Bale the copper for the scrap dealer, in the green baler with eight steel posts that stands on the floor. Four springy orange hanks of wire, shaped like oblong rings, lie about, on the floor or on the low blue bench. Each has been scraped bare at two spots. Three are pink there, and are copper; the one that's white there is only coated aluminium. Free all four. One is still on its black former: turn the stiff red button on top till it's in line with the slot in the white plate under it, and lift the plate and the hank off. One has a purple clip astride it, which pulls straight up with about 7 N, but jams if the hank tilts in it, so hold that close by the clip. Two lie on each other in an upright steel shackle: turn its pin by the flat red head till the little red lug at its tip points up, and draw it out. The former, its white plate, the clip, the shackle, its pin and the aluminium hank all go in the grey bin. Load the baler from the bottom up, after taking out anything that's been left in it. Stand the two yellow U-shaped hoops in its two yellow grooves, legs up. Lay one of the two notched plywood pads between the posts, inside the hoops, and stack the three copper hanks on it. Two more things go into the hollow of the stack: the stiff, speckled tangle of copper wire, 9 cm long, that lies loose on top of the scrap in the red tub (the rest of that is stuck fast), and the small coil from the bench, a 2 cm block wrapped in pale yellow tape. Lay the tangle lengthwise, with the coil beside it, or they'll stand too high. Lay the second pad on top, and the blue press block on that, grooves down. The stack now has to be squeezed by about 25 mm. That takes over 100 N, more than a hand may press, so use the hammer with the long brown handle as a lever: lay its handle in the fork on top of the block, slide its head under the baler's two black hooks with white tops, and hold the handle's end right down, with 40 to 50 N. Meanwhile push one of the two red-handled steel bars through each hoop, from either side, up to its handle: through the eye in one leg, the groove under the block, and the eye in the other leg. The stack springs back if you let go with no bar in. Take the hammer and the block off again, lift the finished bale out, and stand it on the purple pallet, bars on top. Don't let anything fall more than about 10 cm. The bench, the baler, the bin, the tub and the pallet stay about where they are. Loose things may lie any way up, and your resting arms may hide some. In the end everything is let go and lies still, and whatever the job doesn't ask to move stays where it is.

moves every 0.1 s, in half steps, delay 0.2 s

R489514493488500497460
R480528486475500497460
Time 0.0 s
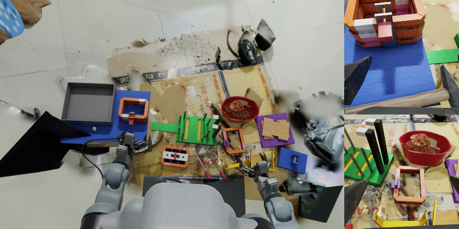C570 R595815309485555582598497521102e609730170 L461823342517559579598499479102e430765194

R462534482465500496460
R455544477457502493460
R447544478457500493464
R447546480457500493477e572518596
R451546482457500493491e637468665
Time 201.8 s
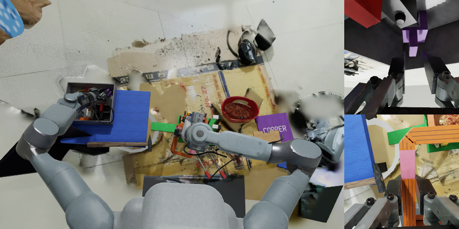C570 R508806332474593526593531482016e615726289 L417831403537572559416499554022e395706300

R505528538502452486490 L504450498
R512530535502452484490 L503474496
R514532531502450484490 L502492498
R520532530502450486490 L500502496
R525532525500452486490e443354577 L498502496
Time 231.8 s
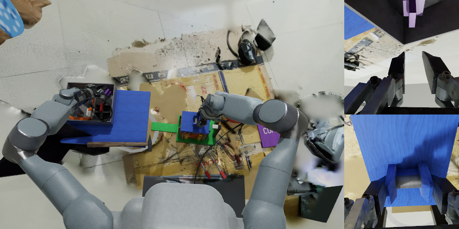C570 R535833358476597502489500401050e589689313 L417819402537572559416499554022e390696296

R502500502500502500515 L507490471498512502522
R502500502500502500515 L511482442497522504522
R500500502500500500512 L516474414497532506516
R498500498 L527470390495542509505
R496484497 L528476380493546509500
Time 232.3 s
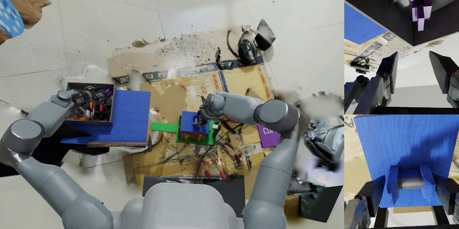C570 R536833359476597503489500401060e590689313 L418817396540573555420498561040e388694294

R495466495e519482492 L530484380493546509500
R498442496e527466487 L530500380493544509500e475478457
R493428495 L530510378493546509500e477488462
R521432493 L530522380493544509500
R553446490 L529528386495544509500
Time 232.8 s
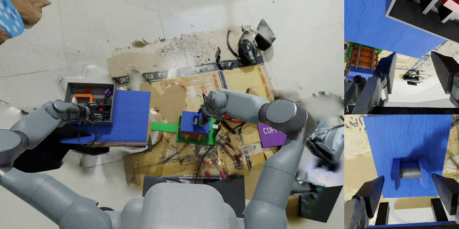C570 R536827359477597503489500401063e593685311 L423814366550580531452496588044e380683283

R565476488 L527540386493542507500
R551494490 L523546392493540509500
R525504487 L518540417495530507500
R507502493 L517526442496520502500e502508504
R495502493 L507514471498510502500
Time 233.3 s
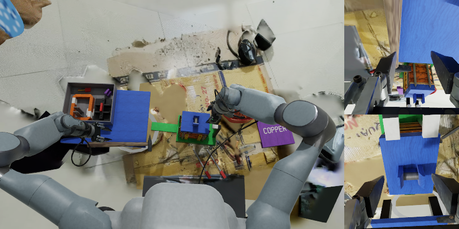C570 R547815359476597503489501401063e601676306 L429823337550586506491498600044e380682282

R497502494 L505504493
R497502494
R497502494
R497502494
R497502494
R497502494
R498502496
hold
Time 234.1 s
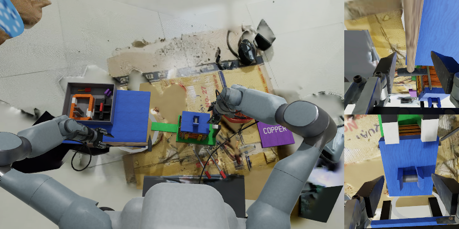C570 R548815358476597503489500401063e602676305 L431826329549587500500500600044e380683283

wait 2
L510518501
L520536502
L528548497
L528554499
L526548497
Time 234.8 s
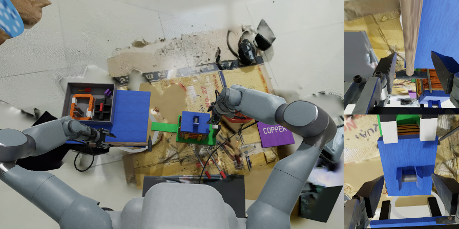C570 R547816358476597503489500401063e601676306 L434831330549587501500499600044e382686286

L522540497
L514526498
L508516499
L506512501
L506510499
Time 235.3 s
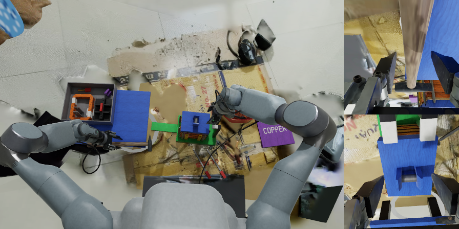C570 R547816358476597503489500401063e601676306 L440841330549587500500499600044e387692293

L504506500500500500460
L502502500500500500460
L502500502500500500468
L500500500500500500477
L500500500500500500477
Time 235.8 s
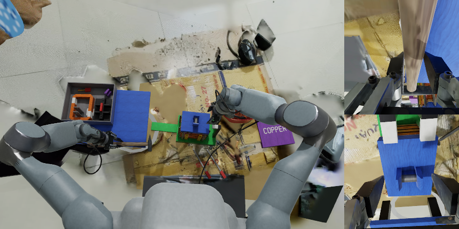C570 R547816358476597503489500401063e601676306 L440842329549587500500499600024e388694294

L500500500500500500477
L500500500
L500500502
hold
L500500500
R516480500 L500488500
R532462498 L500476500
R551440502 L502460502
R554432498 L506454501
R544444501 L527432509
R530460500 L546414515500502502490
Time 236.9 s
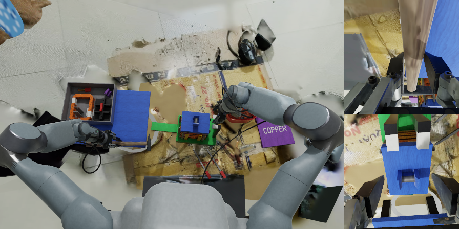C570 R555807357476597502489499401063e606670301 L440838330548588500500500600024e387690293

R514480498 L582414530500504504490
R504494502 L605426538501504506490
L617436538501508506490e539472540
L616442541503508506490e546478545
L618452542503506506490
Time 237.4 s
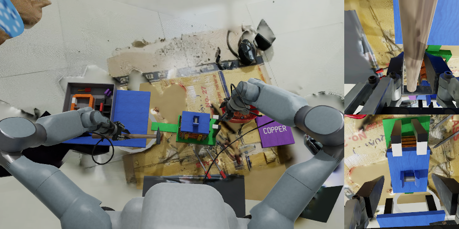C570 R560801357476597503489500401063e609665297 L455820336543590499501500600024e390679294

L620458544501506508490
L618468544501506510490
L616478546501506510490
L617488548501506508490
L617496550501506508490
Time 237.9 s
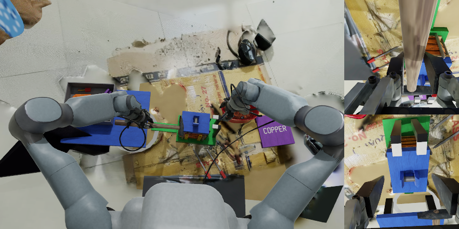C570 R560801357476597503489500401063e609665297 L484811347534594498506500600024e408675309

L611504549503504510490
L607510550503504510490
L579510539501504506490e572536526
L556506532500502504490e544534515
L522502519
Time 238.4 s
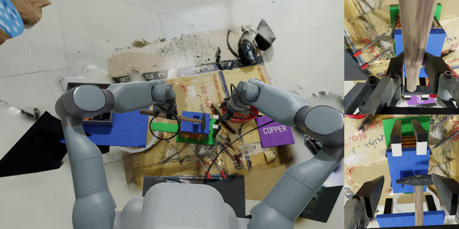C570 R560801357476597503489500401063e609665297 L512812357526597497512500599024e434679321

L513496507
L500496504
L500496502
hold
hold
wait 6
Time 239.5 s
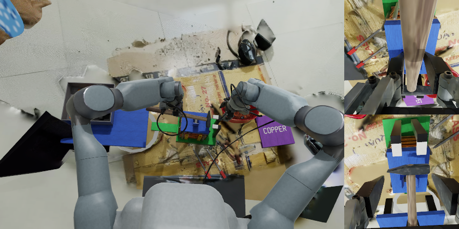C570 R560801357476597503489500401063e609665297 L517813360524597497512500599024e439683323

hold
L500524500
L500546500
L498538498
L498528498e492530501
L500528504e492536501
L506528497
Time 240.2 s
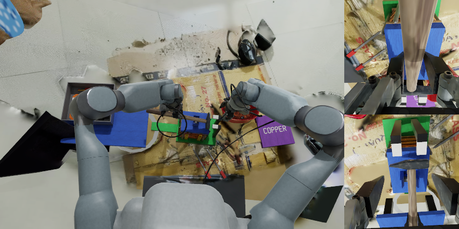C570 R560801357476597503489500401063e609665297 L517818359524597496512501599024e440686323

L514520498
L520512500
L520510500
L512508501
L510508501502500496490e490522497
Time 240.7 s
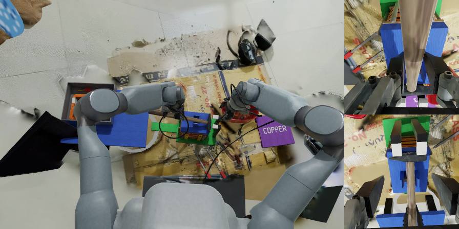C570 R560801357476597503489500401063e609665297 L520823360524597497512500599024e441693323

L512508501501500494490e483528496
L512510497499498494490
L510510497499500490490
L502510502498500486490
L494510503499498492490
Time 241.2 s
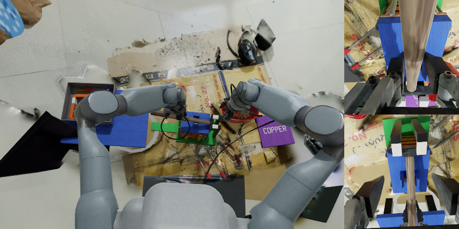C570 R560801357476597503489500401063e609665297 L522825359527596497512500599024e440696323

L500504502
L504502500
hold
hold
hold
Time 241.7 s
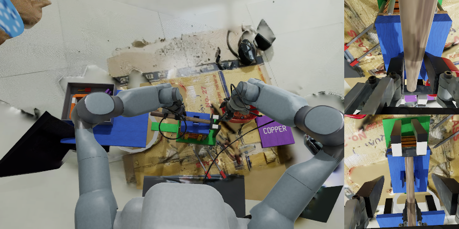C570 R560801357476597503489500401063e609665297 L522826360533594497511500599024e437699322

L502502500500500500515
L502500500500502500515
L502500500500502500512
hold
L496472500
L496444498e475474495
L480422504498486504464e457460491
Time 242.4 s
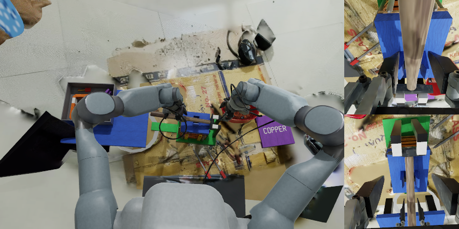C570 R560801357476597503489500401063e609665297 L523826360534594496512500599037e437699323

L464418500497474506464
R472506501500492496460 L448430502495464511475
R442514503501482492460 L438446501494458515494
R402524508503470488460 L434464502494456515500e472456487
R386530510502466484467 L434472504493456513500e491440491
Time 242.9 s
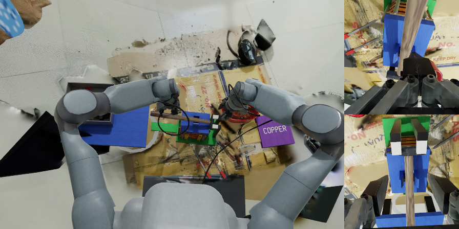C570 R556802357478598502493500400043e605666300 L513807361527596500489503599000e427688320

R374532511502464482478 L424488507494456517500
R379532513502464482492 L420498508494456519500
R383532512504466483500e398550540 L422510505494456519500e530442498
R387530514504466483500e409560531 L420516508494456519500e530456500
R408522509501476490500 L421528510494458517500
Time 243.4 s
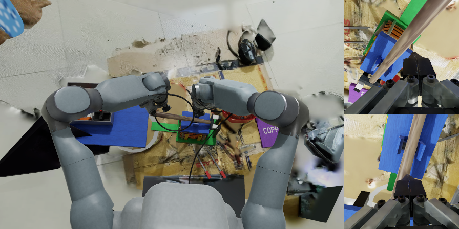C570 R530809359492600499522500402000e580669313 L498802362516599502451506587000e425676318

R433514510501484494500 L425534513496458517500
R475506511502494496500 L444532507495468513500e529492507
R493502505e519530504 L460526503495480509500e539482507
R504500503e531528502 L475510507499492506500
R496502497 L485502506
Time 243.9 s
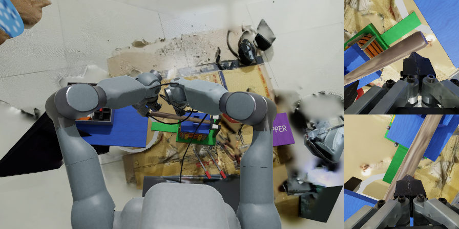C570 R510814361502600500541499409000e563679317 L481809363502600499421502562000e431671318

R496500498
hold
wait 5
R500510500 L500512498
R500522500 L500522498
R500526498 L498528496
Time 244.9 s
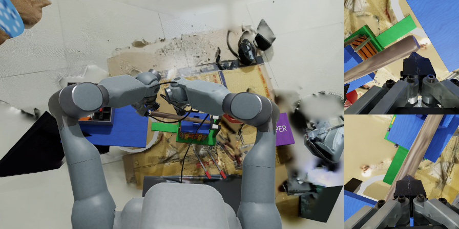C570 R510814361501600500540499409000e567682317 L479810364500600499420500560000e433670319

R502524498e520542502 L498526498e529500507
R502520502e526544499 L498522498e533494506
R496516498 L494516503
R498510498 L494510503
R502508500 L500510498
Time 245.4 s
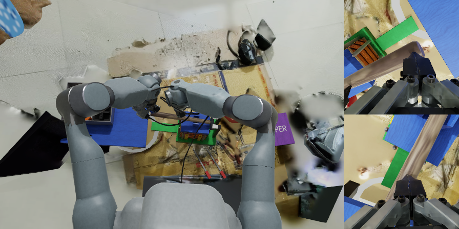C570 R510820360502600500541499409000e569690318 L479816363500600499420501560000e438671320

R502510498e518524498 L498514496
R502512496e520530498 L497518494e514502502
R499516494 L495522495e517506504
R499516494 L493524493
R499518494 L493528491
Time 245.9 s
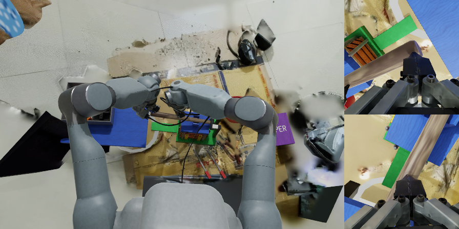C570 R510821361501600500540500409000e571694318 L478817364500600500420500560000e439672321

R499520492 L493530491
R499522492 L493532489
R501524492 L493534489
R501524492 L493534489
R501524490 L492534487
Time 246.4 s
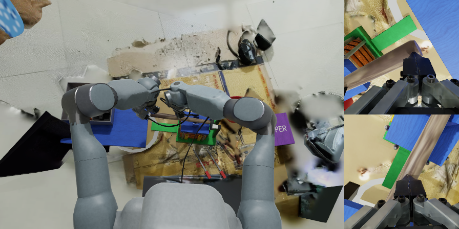C570 R510823361501600501540500408000e570696318 L478821364500600500420500560000e441674321

R501524490 L492536487
R501526490e502524498 L492536487
R503526488e502524498 L492536485
R503526488 L494536485
R503526488 L494536485
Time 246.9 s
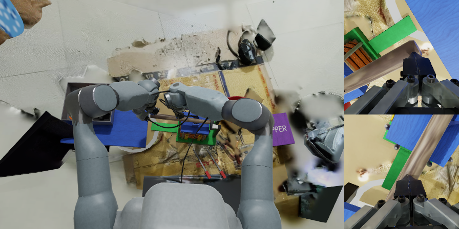C570 R509826361501600501540500409000e570699317 L478827365500600501420500560000e441678322

R503526488 L494536483
R503526488 L494534483
R504526485 L494534483
R504526485 L494534483
R504526485 L494534481
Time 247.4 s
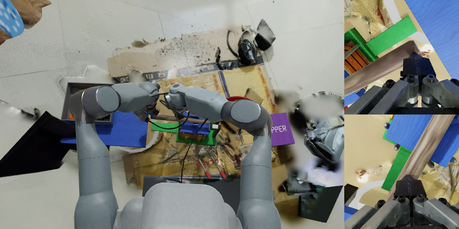C570 R509829361501600501540500408000e569701317 L477831365500600501420500560000e442682323

R504526485 L496534480
R506526485 L496534480
R506526483 L495534478e492530501
R506526483 L495534478e490530501
R506526483 L495532478
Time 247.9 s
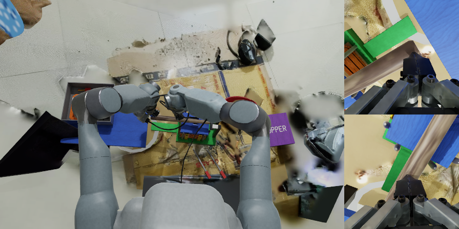C570 R509831361501600501540501408000e569703317 L477835365500600501420499560000e443686323

R506524483 L495532478
R508524483 L497530476
R508524483 L497530476
R508522483 L497528476
R508522483 L497526476
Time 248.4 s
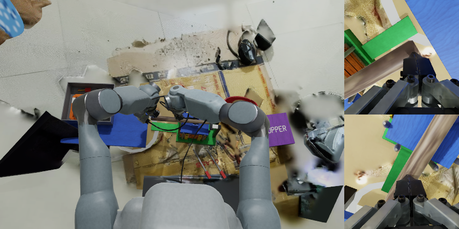C570 R509833362501600501540501408000e568704317 L478838366500600501420500560000e442689324

R508520483 L497524474
R508518483 L497524474
R508518483 L497524474
R508518483 L497522474
R508518483 L497522474
R508516483 L497522474
R508516483 L495520474
R508516483 L495520474
R508516483 L497520474
R508516483 L497520474
R508516483 L497520474
R508516483 L497520474
R508516483 L495520474
R508516483 L495520474
R508516483 L497520474
R508510485 L497520474
R507502487 L497520474
R505496487498500498500 L497520474
R505490493 L495520474
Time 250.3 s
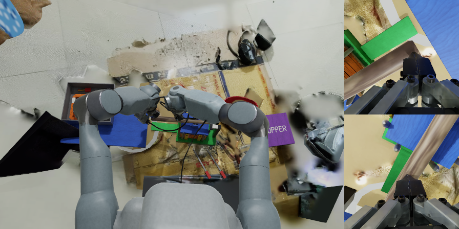C570 R509834361501600501540501408000e568705317 L478840366500600501420499560000e443690324

R502486502502500502500 L495520474
R503482508 L497520474
R500490502 L497520474
R498494500 L495520474
L495520474
